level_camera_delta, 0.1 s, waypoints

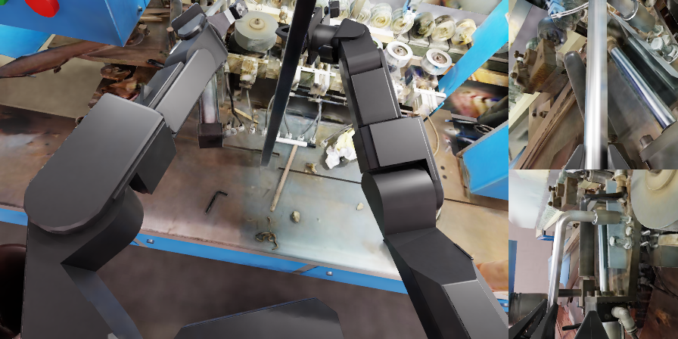R 101 415 567, -81 28 52, 34 94 3, 0. L -89 412 546, -21 45 87, 57 78 -26, 14. Camera 766, 8 89 44, 100 -9 0

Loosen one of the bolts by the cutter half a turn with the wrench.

R500500500499500500500 L511500498500492495486
